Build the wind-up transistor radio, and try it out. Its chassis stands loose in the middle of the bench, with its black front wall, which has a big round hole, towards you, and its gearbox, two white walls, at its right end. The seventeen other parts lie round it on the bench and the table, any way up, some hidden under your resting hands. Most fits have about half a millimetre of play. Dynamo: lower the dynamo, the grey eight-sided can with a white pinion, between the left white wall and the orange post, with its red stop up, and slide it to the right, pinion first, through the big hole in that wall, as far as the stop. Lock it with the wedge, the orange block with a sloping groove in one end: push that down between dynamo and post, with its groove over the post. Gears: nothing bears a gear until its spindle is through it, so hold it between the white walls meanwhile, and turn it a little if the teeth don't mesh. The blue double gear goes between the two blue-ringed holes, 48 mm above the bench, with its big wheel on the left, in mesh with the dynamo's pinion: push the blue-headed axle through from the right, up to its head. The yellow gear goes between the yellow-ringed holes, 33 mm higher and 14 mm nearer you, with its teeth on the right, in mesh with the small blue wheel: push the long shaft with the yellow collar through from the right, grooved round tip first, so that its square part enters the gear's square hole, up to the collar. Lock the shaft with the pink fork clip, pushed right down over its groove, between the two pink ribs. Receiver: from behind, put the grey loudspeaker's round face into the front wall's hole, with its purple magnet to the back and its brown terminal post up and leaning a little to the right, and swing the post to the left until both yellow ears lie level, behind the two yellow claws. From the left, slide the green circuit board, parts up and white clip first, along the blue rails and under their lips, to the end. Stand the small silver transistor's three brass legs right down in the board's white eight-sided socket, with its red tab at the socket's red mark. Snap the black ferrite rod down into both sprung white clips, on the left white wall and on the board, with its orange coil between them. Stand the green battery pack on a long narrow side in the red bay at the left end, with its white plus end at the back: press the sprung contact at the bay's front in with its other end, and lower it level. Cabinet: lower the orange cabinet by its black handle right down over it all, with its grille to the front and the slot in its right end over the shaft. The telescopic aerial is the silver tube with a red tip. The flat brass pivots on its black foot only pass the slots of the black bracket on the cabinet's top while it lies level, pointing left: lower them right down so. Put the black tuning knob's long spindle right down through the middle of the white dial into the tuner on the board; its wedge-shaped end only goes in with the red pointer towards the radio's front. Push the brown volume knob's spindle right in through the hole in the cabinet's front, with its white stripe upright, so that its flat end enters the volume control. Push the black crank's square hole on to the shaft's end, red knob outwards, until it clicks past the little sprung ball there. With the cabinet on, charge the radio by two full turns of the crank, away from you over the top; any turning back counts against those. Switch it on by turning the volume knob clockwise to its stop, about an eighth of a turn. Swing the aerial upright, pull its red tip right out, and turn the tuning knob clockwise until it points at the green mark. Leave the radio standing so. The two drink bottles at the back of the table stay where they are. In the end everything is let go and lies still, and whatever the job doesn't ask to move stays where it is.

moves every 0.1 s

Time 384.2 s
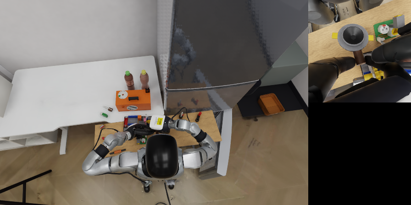C562 R506747328488599493403490521017e574722298 L495744328599513510483577562034e427705273

R500496506
R500495508
R500494508
R501494508
R501494508
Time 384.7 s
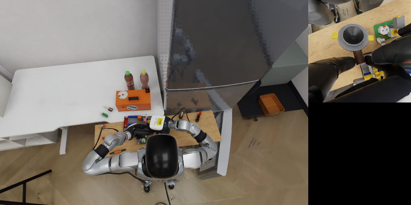C562 R506747328488599493403490521017e574722297 L495744328599513510483576562034e427705273

R501495507
R501496506
R501498504
R500499502
hold
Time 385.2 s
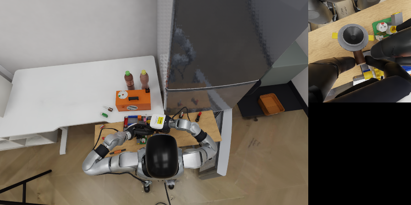C562 R506746329487599494403489522017e574722298 L495744328599513510483576563034e427705273

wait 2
L506501501
L512502501501500499500
L513504499
L512505496
L510505497
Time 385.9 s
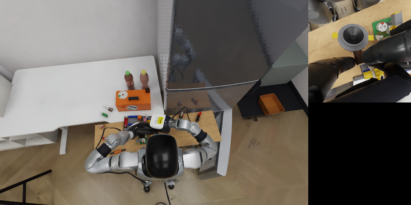C562 R506746330487599494403488522017e574722298 L499744329599513511483574565034e428709275

L510503497
L510504495
L509504496
L510504497
L507504497
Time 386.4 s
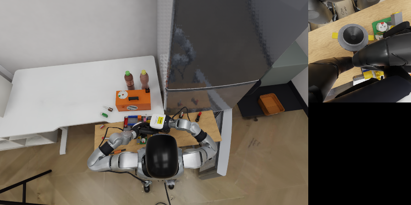C562 R506746330487599494403488522017e574722298 L503744330599512511484574565034e429712278

L504503496
L501503497
L501502498
L501502497
L501502498
L501501498
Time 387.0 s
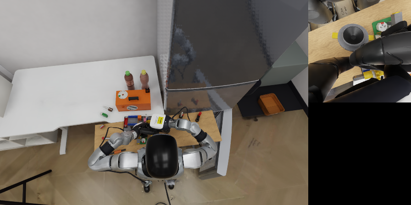C562 R506746330487599494403488522017e574722298 L504745329599513510484575564034e430712278

L500501499
hold
hold
L500500500500500500470
L500500499501500500470
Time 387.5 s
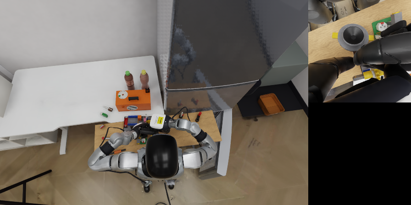C562 R506746330487599494403488522017e574722298 L504745329599513510484575564016e430713278

L500500499501500500491
L500500500501500500491
L501499500500500500491
hold
hold
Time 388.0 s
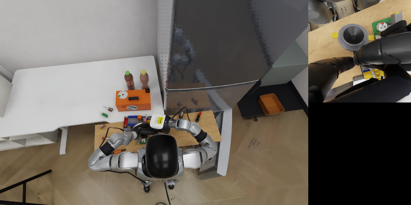C562 R506746329487599494403489522017e574722298 L504745329599513510484575564016e430713278

hold
hold
R500499500500500500524
R500499500500500500524
R500499500500500500518
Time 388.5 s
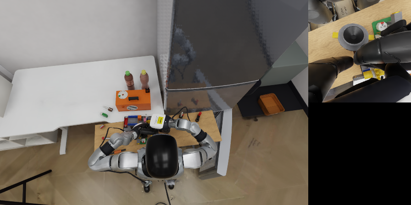C562 R506746330487599494403488522027e574722298 L503745329599513511483575564016e430713278

R500500500500500500505
hold
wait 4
R502495500
R503489501
R503484501
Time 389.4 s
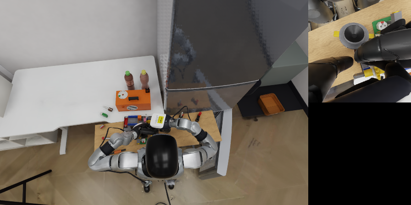C562 R507744330487599494403489522027e575721299 L504745329599513511483575564016e430712278

R503483502
R503484502 L490494501505500502491
R504485502 L480487502510500505491
R505483503499503501500 L472484505514500506491
R507481505500506502500 L470482510516500505491
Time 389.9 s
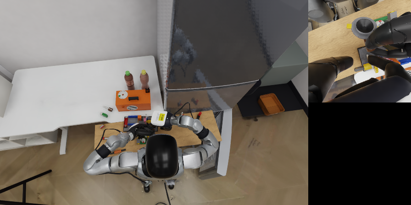C562 R508736331486599494403488523027e576718301 L497743327598516512480570568016e427706272

R511481509501510505500 L466483513517500505491
R515483512503512507500 L462483515519500507491
R513488511503510506500 L470485515516500506491
R516488514504511507500 L467486518518500507491
R521488517504513509500 L464488518519500508491
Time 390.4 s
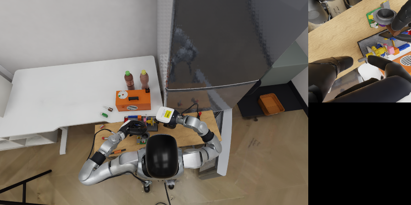C562 R514731335477597499409479537027e579718295 L484738330597519515477555580016e428700261

R521491516504513508500 L465491515516499508491e504494483
R526489518505514509500 L467490517518499510491e503496487
R532490520506516510500 L468490519520499510491
R539491521506518511500 L471490522524499511491
R541490522507519512500 L476492521523500512491
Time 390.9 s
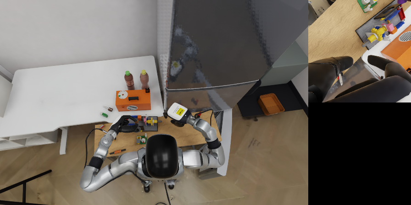C562 R526729341463592510424464555027e581720283 L472734336594526523470528591016e430701255

R529492516505513507500 L487497513515500509491
R530493514505513507500 L495499512514500508491
R533494513505514508500 L499499514517499508491
R528497509503512507500 L499499512514499507491
R531497510504512507500 L505503510514500507491
